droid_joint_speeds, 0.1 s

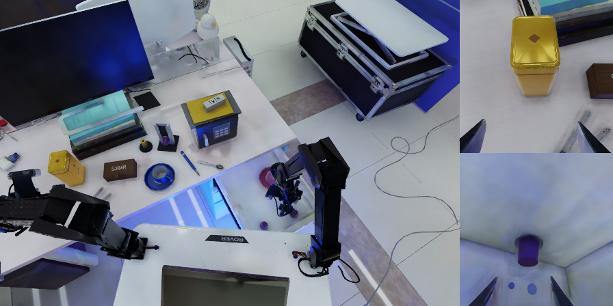R joints 20 124 49 -32 14 -38, 213 -270 -104, -20 -35 -92, 87 -48 0, 42. L joints 86 80 53 -42 45 62, 141 575 137, 72 19 -66, 25 -97 0, 79. Camera -105 -2 873, 50 1 -87, 6 -100 2

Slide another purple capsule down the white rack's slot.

[-0.11, 0.33, -0.12, 0.45, 0.03, -0.08, 0.52, 0.00, 0.00, 0.00, 0.00, 0.00, 0.00, 0.09]
